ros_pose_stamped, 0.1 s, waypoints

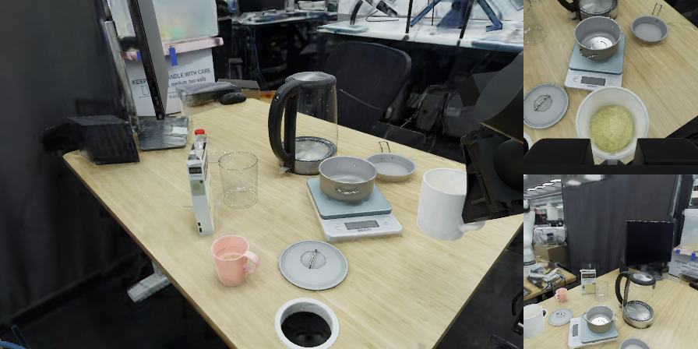R 297 98 163, 62 -37 -69, -50 -87 2, 7. Camera 207 536 443, 66 -57 -50, -67 -74 -4
pose: {position: {x: 0.2972, y: 0.0976, z: 0.1628}, orientation: {x: 0.890, y: -0.234, z: 0.376, w: 0.108}}
gripper: {position: 0.0069}

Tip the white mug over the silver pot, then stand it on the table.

pose: {position: {x: 0.2978, y: 0.0971, z: 0.1636}, orientation: {x: 0.888, y: -0.235, z: 0.381, w: 0.110}}
gripper: {position: 0.0000}
